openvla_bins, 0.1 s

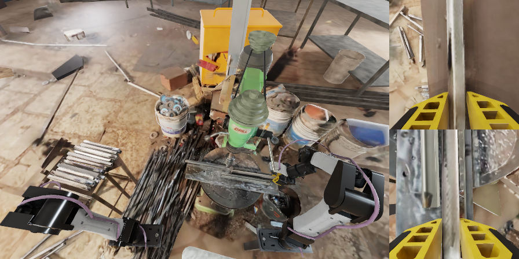R 408 249 814, -46 50 74, 18 -76 62, 18. L -618 419 748, -46 42 78, 33 -74 59, 20. Camera 870, 1 -62 -78

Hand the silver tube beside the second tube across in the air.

128 128 128 128 128 128 89 128 128 128 128 128 128 0
